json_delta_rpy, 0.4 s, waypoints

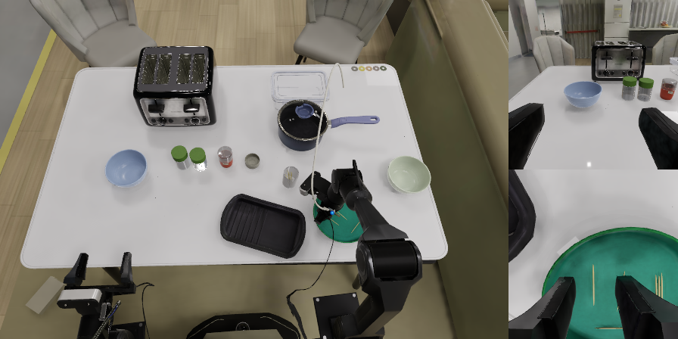R 327 -293 47, 0 0 -100, 73 -68 0, 33. L 186 296 185, 100 -1 -7, -1 -100 -5, 82. Camera 5 -46 975, 45 -3 -89, -6 -100 1

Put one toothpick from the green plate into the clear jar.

{"right": {"position": {"x": -3.1, "y": -4.3, "z": -2.4}, "grip": 0.17}, "left": {"rotation": {"roll": -0.1, "pitch": 0.0, "yaw": 0.0}}}
